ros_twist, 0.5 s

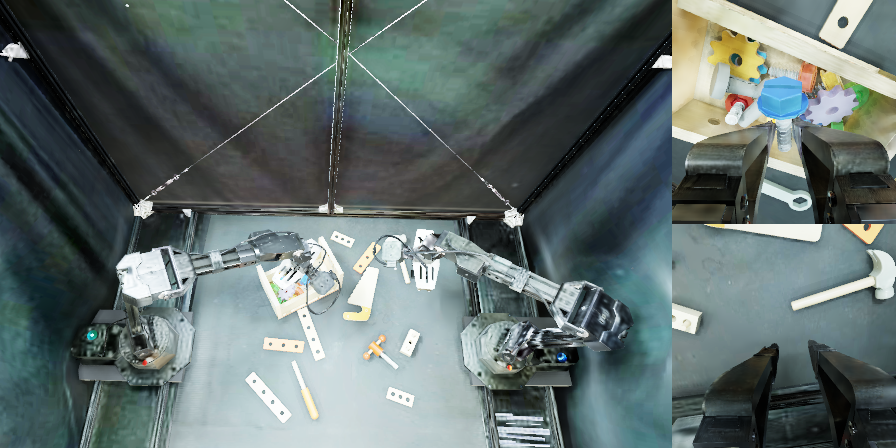R 179 -224 166, 9 11 -99, 99 -8 8, 22. L 187 91 93, 1 0 -100, -77 64 -1, 10. Camera -225 26 1227, 45 -3 -89, 1 -100 4

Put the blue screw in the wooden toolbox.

right_twist: {linear: {x: 0.000, y: 0.000, z: 0.000}, angular: {x: 0.00, y: 0.00, z: 0.00}}
right_gripper: {position: 0.022}
left_twist: {linear: {x: 0.002, y: 0.001, z: -0.035}, angular: {x: 0.00, y: 0.00, z: 0.00}}
left_gripper: {position: 0.000}
